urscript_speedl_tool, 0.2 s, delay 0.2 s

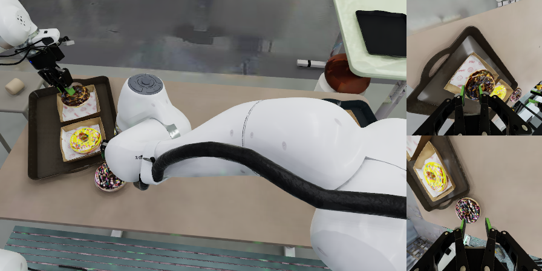R -224 729 434, -33 95 3, 94 33 -8, 56. L -467 730 734, 29 95 -15, 85 -33 -41, 34. Camera 804, 0 80 60, 100 0 0

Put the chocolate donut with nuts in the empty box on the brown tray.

speedl(in_tool([0.000, -0.001, 0.105, 0.00, 0.00, 0.00]), a=5) # right
rq_move(84) # right
speedl(in_tool([-0.002, -0.031, 0.085, 0.00, 0.00, 0.00]), a=5) # left
rq_move(255) # left
